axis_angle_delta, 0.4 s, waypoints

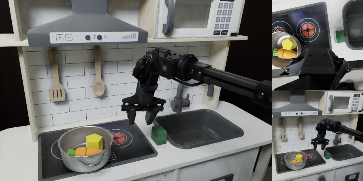R 306 77 96, 26 3 -97, -20 -98 -9, 32. Camera -101 287 351, 83 -40 -38, -42 -91 4

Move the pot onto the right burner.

position: -0.1 6.5 -2.0; rotation: 0.58 0.58 -0.57 9.3; gripper: 2.2
